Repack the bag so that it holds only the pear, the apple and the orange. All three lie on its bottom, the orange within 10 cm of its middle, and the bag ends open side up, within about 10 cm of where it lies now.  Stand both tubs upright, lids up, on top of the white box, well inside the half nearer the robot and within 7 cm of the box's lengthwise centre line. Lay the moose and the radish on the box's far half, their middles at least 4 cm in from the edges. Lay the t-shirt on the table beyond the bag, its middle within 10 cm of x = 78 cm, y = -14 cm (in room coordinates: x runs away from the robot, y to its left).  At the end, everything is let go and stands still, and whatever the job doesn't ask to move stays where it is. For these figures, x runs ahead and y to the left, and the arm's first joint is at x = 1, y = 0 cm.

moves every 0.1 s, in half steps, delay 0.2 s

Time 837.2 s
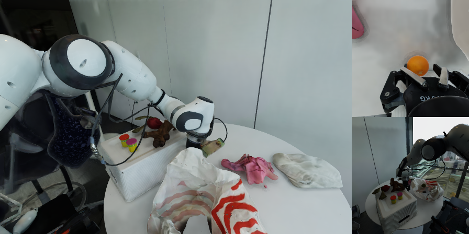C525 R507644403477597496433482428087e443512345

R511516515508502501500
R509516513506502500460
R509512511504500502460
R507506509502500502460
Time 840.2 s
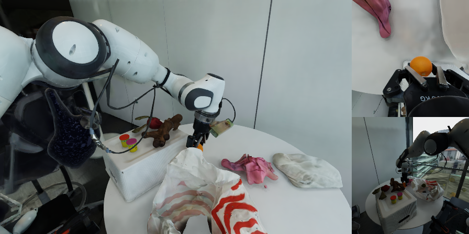C525 R517620408477597503434486426068e444505340

R520340431492508499490
R507374408490518495490
R497406391489528493490
R481436388489534493490
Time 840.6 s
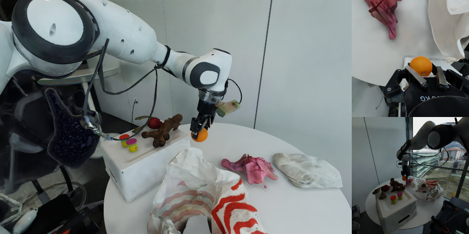C525 R522598405478598503433487426068e443497336

R469460383489534491490
R463474383491534487490
R457482380491534487490
R457484404493526489490
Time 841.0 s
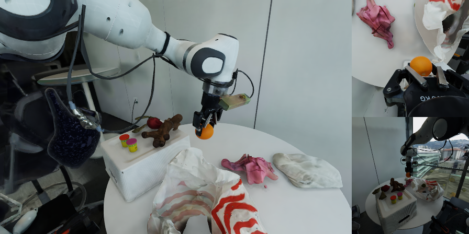C525 R525590392481598503424487437068e440487329

R456484402495524492490
R458484398495526490490
R461486387495530488490
R461484409497524492490
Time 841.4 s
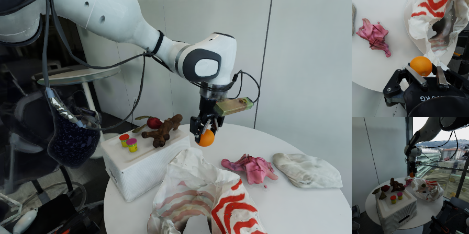C525 R523590380486599502416489447068e435479324

R459486408497524492490
R459488404497526490490
R460490395495530488490
R460490417497524490490
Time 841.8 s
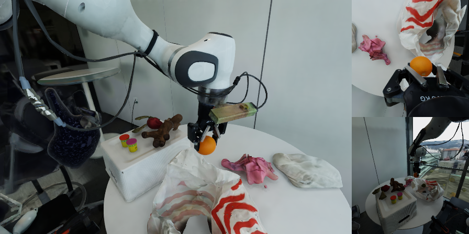C525 R522589368490600502410492457068e431473317

R458502416499526490490
R458514416499528490490
R461524409497532488490
R461544415499524492490
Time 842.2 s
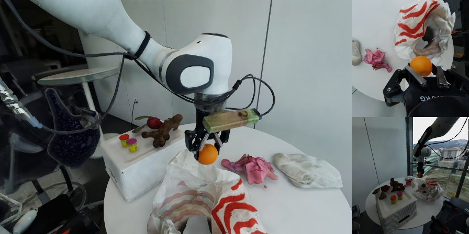C525 R521590356496600500405496468068e428469311

R462558425500516494490
R465570435502508496490
R471550456502506498490
R481558466
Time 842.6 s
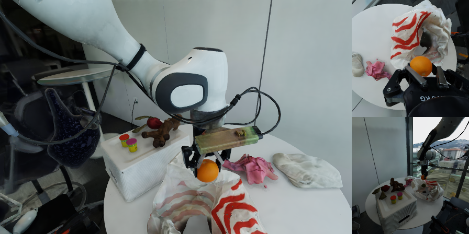C525 R519597344500600499402499478068e427467307

R488570475
R490586475e534524527
R492572477e528520520
R492576477
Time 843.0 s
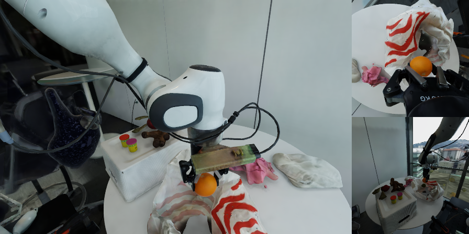C525 R517606340500600500402500480068e429469309

R493576481
R495586482
R495566484
R497570484
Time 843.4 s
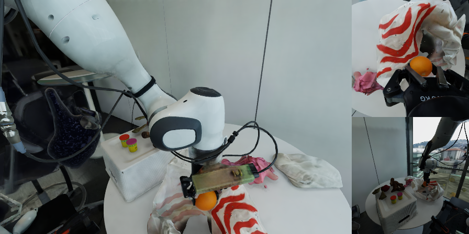C525 R516619338499600499402499480068e434473315

R501568490
R502560494
R504558494
R506550494
